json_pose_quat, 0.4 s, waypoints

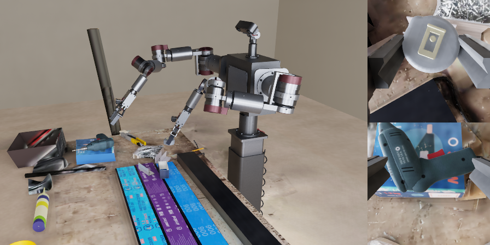R 663 -237 177, 62 -4 -78, -11 -99 -4, 77. L 401 -10 120, 43 -23 -87, -48 -87 -1, 51. Camera 938 1678 865, -32 -88 -34, -94 34 0
{"right": {"position": [0.663, -0.237, 0.177], "rotation": [0.001, 0.942, -0.057, 0.331], "gripper": 0.077}, "left": {"position": [0.401, -0.010, 0.120], "rotation": [0.059, 0.937, -0.243, 0.243], "gripper": 0.051}}

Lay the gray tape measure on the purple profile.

{"right": {"position": [0.664, -0.237, 0.177], "rotation": [0.001, 0.942, -0.058, 0.331], "gripper": 0.078}, "left": {"position": [0.539, 0.021, 0.153], "rotation": [0.075, 0.897, -0.224, 0.374], "gripper": 0.009}}
